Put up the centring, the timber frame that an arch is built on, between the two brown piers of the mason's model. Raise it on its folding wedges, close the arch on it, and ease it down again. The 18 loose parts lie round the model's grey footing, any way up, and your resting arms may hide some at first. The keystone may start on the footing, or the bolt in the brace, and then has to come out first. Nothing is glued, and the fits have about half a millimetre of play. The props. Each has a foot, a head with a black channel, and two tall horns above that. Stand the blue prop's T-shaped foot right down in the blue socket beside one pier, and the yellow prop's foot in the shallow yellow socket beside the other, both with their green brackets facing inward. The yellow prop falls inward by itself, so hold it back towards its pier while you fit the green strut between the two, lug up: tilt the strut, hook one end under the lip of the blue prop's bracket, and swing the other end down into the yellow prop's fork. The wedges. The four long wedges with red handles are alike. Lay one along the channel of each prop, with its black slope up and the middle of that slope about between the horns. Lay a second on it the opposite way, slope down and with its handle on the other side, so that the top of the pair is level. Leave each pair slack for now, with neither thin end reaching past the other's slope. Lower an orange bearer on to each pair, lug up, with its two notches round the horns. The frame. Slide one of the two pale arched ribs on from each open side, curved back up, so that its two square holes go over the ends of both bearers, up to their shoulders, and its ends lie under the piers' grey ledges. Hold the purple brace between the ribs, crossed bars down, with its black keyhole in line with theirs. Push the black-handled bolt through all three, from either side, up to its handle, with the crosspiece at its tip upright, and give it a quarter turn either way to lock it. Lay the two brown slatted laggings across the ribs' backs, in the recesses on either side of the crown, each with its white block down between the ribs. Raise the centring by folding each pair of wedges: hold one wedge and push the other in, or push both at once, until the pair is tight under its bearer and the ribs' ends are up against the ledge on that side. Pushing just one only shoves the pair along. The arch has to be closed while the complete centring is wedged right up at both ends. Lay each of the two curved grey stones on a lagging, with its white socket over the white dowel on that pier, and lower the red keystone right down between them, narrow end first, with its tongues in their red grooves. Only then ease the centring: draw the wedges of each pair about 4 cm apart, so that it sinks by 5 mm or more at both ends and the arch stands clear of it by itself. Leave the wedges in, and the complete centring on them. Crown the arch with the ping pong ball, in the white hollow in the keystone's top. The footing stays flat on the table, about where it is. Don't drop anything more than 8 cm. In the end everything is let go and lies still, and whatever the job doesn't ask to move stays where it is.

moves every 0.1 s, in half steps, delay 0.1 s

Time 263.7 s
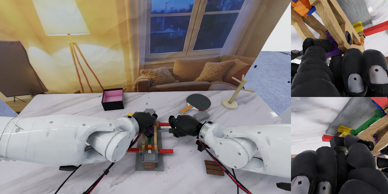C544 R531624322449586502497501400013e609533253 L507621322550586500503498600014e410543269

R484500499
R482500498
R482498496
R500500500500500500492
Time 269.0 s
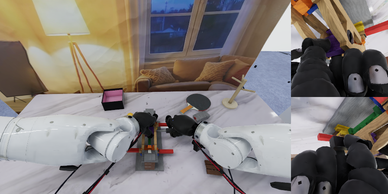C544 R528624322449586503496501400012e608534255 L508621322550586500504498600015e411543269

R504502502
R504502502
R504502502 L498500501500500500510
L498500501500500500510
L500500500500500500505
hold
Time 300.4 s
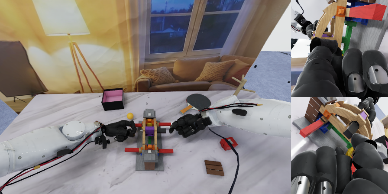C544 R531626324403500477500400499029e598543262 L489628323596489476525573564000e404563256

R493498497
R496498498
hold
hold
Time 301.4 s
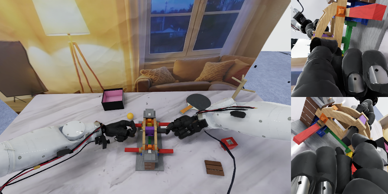C544 R526626322402499479501400498029e599543262 L489628323596489476525573564000e404563256

R485500496
R488500496
R487500495
R487500495
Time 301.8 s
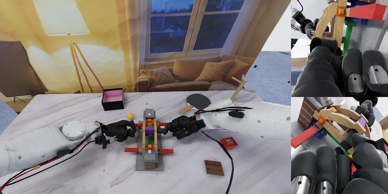C544 R524626322402499479502400498029e598543262 L489628323596489476525573564000e404563256

R488500496
R493500497500500500489
R496502498500500500489
hold
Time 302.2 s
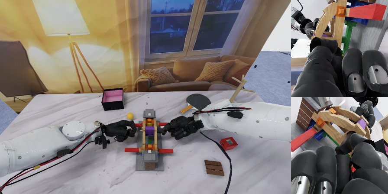C544 R522626322402499479502400498023e598543262 L489628323596489476525573564000e404563256

hold
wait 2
R500500500500500500492
R500500500500500500492
hold
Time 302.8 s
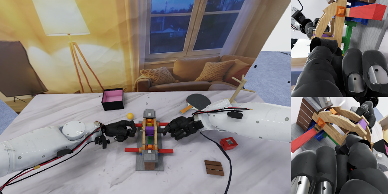C544 R522626321402499479502400498015e598543262 L489628323596489476525573564000e404563256

hold
hold
hold
R501500502500500500489
R501500502500500500489
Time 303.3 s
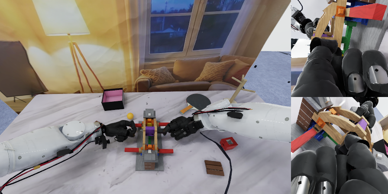C544 R522626321402499479502400498013e598543262 L489628323596489476525573564000e404563256

R500500500500500500492
R500500500500500500492
R500500500500500500492
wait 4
L510506500500498500500
L517510500
L522512497502500499500
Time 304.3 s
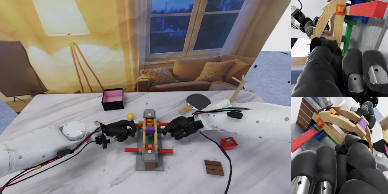C544 R522626321402499478502400498013e598544262 L490628323597489477524573565000e404563257

L518512497
L517510496
L518506497
L519504496
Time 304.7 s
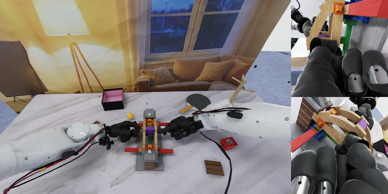C544 R522626321402499478502400498013e598544262 L493630323597488477524572565000e406564257

L518504497
L512502496
L507502495
L505502497
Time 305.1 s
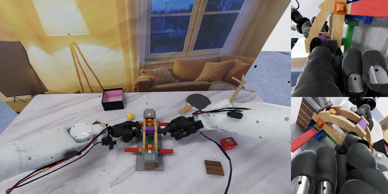C544 R522626321402499478502400498013e598544262 L495630323597488477524572565000e407565258

L503502498
L503502498
L503502498
L503502498
L503502498
L502502496
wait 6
L503500500500498503500
L504502499
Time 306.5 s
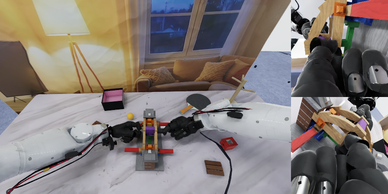C544 R522626321402499478502400498013e598544262 L496630323597489477524572565000e407565258

L507498500500500503500
L506498501499500506500
L507496500
L507496500
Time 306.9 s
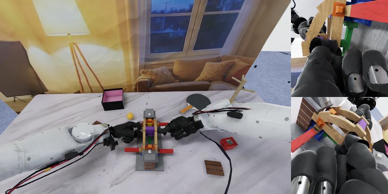C544 R522626321402499478502400498013e598544262 L497631323597492478521573565000e407564258

L507496500
L507496500
L506498498
L506498498
L506496498
L504496499
L504498499
L504498499
L506496498
L506496498
L504498499
L504498499
R497500500 L504496499
L506496498
L506498498
L504498499
L504496499
L506496498
L506496498
L506496498
L506496498
L506496498
R499500498516500501492 L504498499
R500500500532500500492 L504498499
R500500497537500501492 L506496498
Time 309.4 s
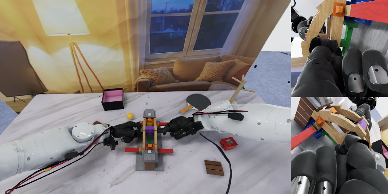C544 R522626322402501479502401489013e599543261 L497631323597492478520573565000e407564258

R500500497539500499492 L506496498
R499500496536500499492 L506496498
R499500496536500499492 L506496498
R500500497537500501492 L506496498
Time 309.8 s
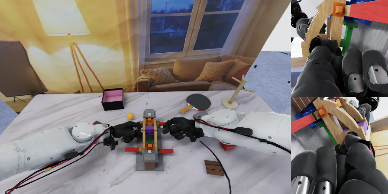C544 R522626322402508480500408461013e604544257 L497631323597492478520574565000e407564258

R499502496537500501492 L506496498
R499502496537500501492 L506496498
R499502496536500499492 L506498498
R499502496536500499492 L506498498
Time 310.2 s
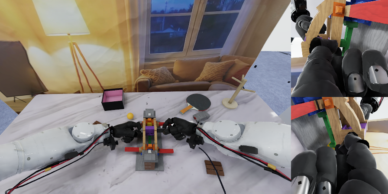C544 R522626322402514483500423436013e606546255 L497631323597492478520574565000e407564258

R499502496536500502492e505526487 L506498498
R499502496536500502492e504528488 L506498498
R500502497537500501492 L504498499
R498502497536498499492 L503498498
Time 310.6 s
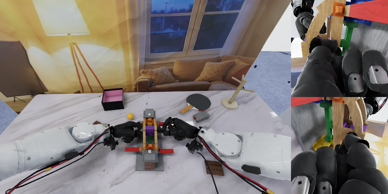C544 R522626322402519488499444417013e606550253 L497630323597492478520573565000e407564258

R498504497536498499492
R498504497536500499492
R498504497536500499492
R499504498536498499492
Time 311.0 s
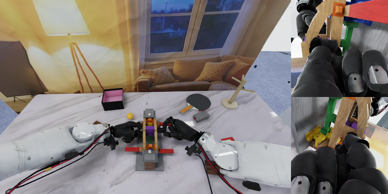C544 R522625322403523495498470405013e604555253 L497630323597492478520573565000e407564258

R499504498536498499492
R499506498536500499492
R499506498537500501492
R499506498522498499492
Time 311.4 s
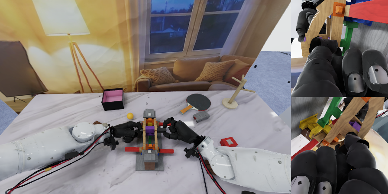C544 R522625322403524502499502400013e600561253 L497630323597492478520573565000e407564258

R497506500
R499504498
R499504498e504506492
R499504498
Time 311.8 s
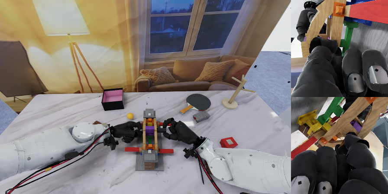C544 R522625323403523502499504400013e599564253 L497631323597492478520573565000e407564258

L504498499
L504498499
L503498498
R499502498499500498514 L503498498
R499502498499500498508 L504498499
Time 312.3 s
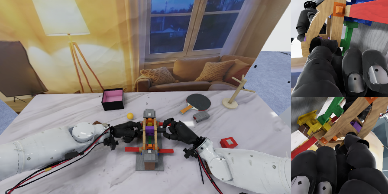C544 R522625323403523502499504400013e599565252 L497631323597492478520573565000e407564258

L504498499
R504502502
R504502502 L496502501
R504502502 L496502501
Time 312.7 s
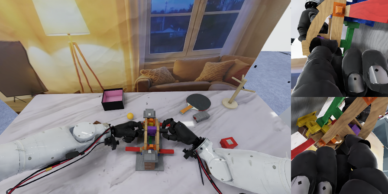C544 R521626322403523502499503400016e599564252 L498630323597492478521573565000e407564258

R504502502502500499510 L497502500
R504502502502500499510 L496502501
R504500502500500500505 L496504501
R504500502 L494504502
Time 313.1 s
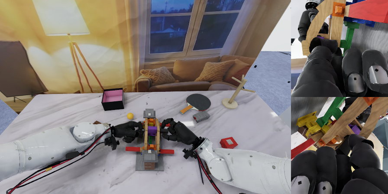C544 R521626322403524501499504400023e599565252 L498630322597492477521573565000e407564258

R504502502 L494504502
R505502504 L494504502
R514500502 L484500502
R521496502 L472496502
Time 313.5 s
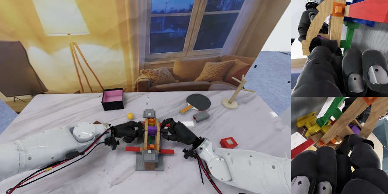C544 R521626322403523501500504400023e599565252 L498630322597492477522573565000e407564258

R528496502 L463492504
R526494501 L465488505
R523496501 L467488506
R514498500 L477492506
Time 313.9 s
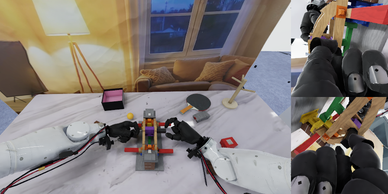C544 R526625322403523502499504400023e601563251 L493628322597492477521573564000e404562257

R514498500 L489496505
R517498500 L493498505
R520498501 L493500505
R520498501 L493500505
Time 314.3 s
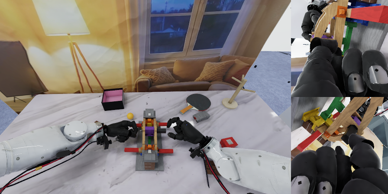C544 R528624322403523501499504400023e602563250 L491628322597492477522573564000e403562256

R520496501 L493500505
R518496502 L495500503
R513498501 L495500503
R507500500 L495500503
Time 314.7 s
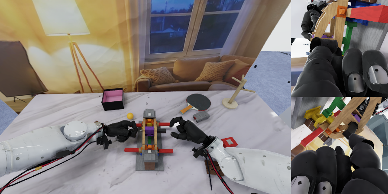C544 R531623322403523502499504400023e603562250 L491628322597492477521573565000e403562256

R506502501 L497500502
R504502502 L497500502
R504502502 L497500502
R506502501 L497500502
R506502501 L497500502
R506502501
R506502501
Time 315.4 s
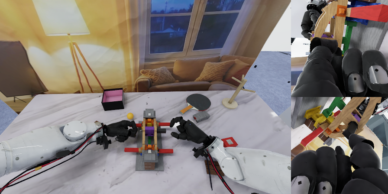C544 R531623322403523501499504400023e603562250 L491628323597492478521573565000e403562256

R506502501
R504500502
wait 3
R496500501499502498500
R490500500498504497500
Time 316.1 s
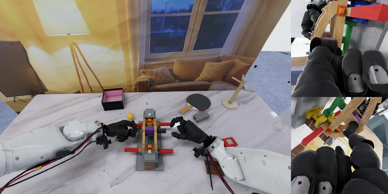C544 R531623322403524502499504400023e603561250 L490628323597492478521573565000e403562256

R483496497496502498500
R486496498
R493496497
hold
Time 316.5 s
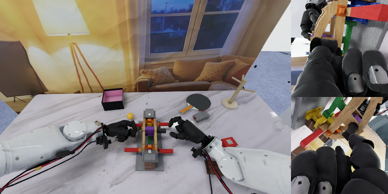C544 R529623322403525503498502400023e604561250 L490628323597492478521573565000e403562256

hold
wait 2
R488504501
R478508501502502499500
R477508502
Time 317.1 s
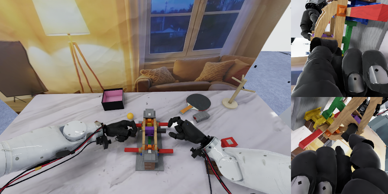C544 R528623322403526503497502400023e603561250 L490628323597492478521573565000e403562256

R480506499
R484504502
R487504502
R491502501
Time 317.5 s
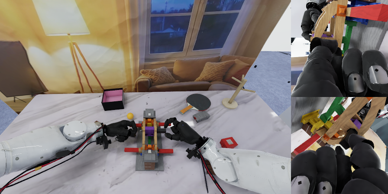C544 R524625322403526503497503400023e601562251 L490628323597492478521573565000e403562256

R491504501
R488504501
R490502503
R497500502501500502490
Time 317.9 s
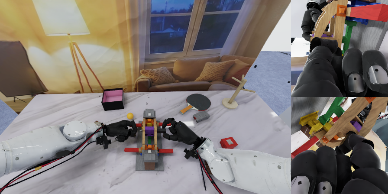C544 R522625322403526503497503400023e600563252 L490628323597492478521573565000e403562256

R498500501501500502490
R500502500
hold
hold
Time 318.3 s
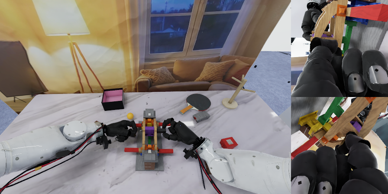C544 R522625322403525504497503400016e600563252 L490628323597492478521573565000e403562256

hold
R500500500500500500494
R500500500500500500494
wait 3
R500500500500500500491
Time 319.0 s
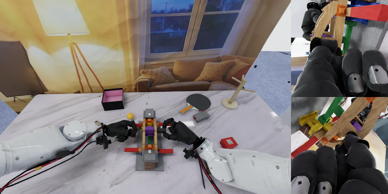C544 R522625322403525504497503400013e600563252 L490628323597492478521573565000e403562256

R500500500500500500491
R500500500500500500492
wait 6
L507506500500500497500
L513512501501500494500
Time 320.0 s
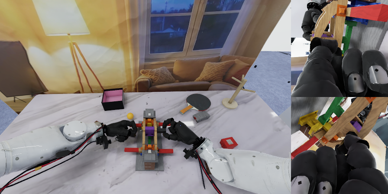C544 R522625322403525504497503400013e600563252 L491628323597491478521573565000e403562256

L516514498
L513512498500502497500
L514506500
L516504498
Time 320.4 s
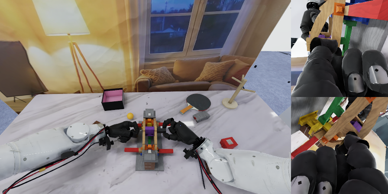C544 R522625322403525504497503400013e600563252 L493630323597489477523572565000e406564257

L516502498
L513502498
L510502497
L506502498
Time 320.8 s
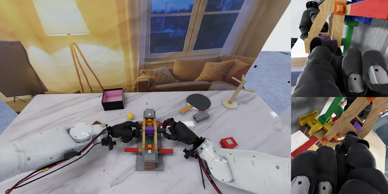C544 R522625322403525504497503400013e600563252 L495630323597489477524572565000e407565257

L503502498
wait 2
L506502498
L510502497498502504500
L512500496
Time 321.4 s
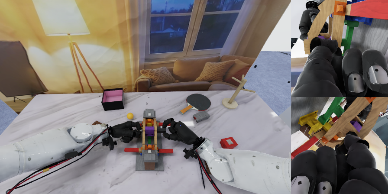C544 R522625322403525504497503400013e600563252 L496630323597489477523573565000e407565258

L513498498
L509500499
L506500498
L500500500
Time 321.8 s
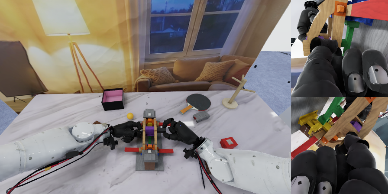C544 R522625322403525504497503400013e600563252 L497630323597490477522573564000e407565258

hold
hold
hold
hold
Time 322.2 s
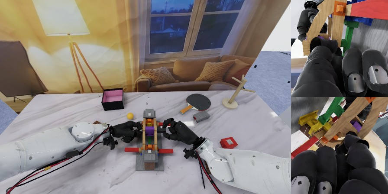C544 R522625322403525504497503400013e601562252 L497630323597490477523573564000e408565258

R497500500
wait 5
R497500500484500502492
R497500500470500502492
R498498497466498500492
R498498497466498500492
R498498497464498501492
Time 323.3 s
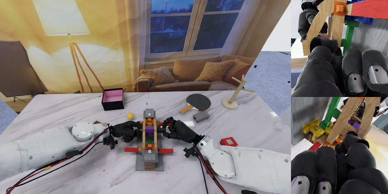C544 R522625323403524499496481402013e603559252 L497630323597490477523573564000e408565258

R498498497464498501492
R498498497466498500492
R498498497466498500492
R498498497466498500492
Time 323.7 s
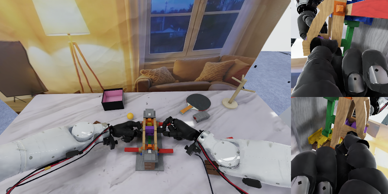C544 R522625323403522492497452412013e606552252 L497630323597490477523573564000e408565258

R498498497466498500492
R498498497464498501492
R498498497464498501492
R499498498466498500492
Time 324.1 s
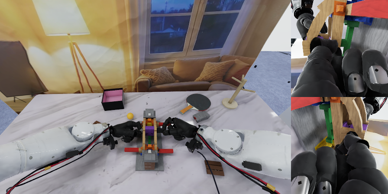C544 R522626322403518487497433426013e607549252 L497630323597490477523573564000e408565258

R497498500467498502492
R497498500467498502492e498498504
R497498500464498501492
R497498500464498501492
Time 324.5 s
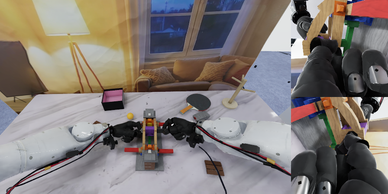C544 R522626322403513482498416446013e607547253 L497630323597490477523573564000e408565258

R498498501467498502492
R498498501467498502492
R497498502464498501492
R497496502464500501492
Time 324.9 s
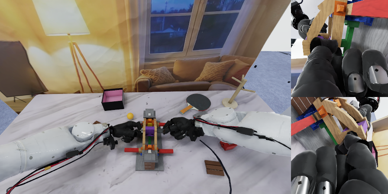C544 R522626322403507479500404471013e604546256 L497630323597490477523573564000e408565258

R497498502467500502492
R497498502467498502492
R497498502464500501492
R498498504481500501492
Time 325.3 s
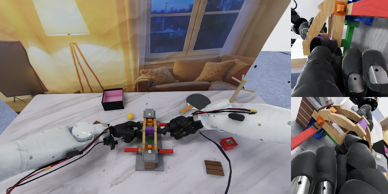C544 R522626321403499478500400502013e599546260 L497630323597490477523573564000e408565258

R498498504
hold
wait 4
R498498501500500500514
hold
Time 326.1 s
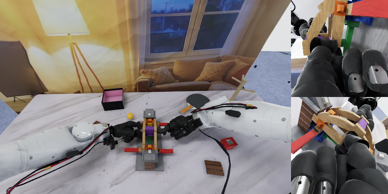C544 R522626322403499477500400503013e597546262 L497630323597490477523573564000e408565258

hold
R501500502500500500492
R504500502500500500491
R504500502
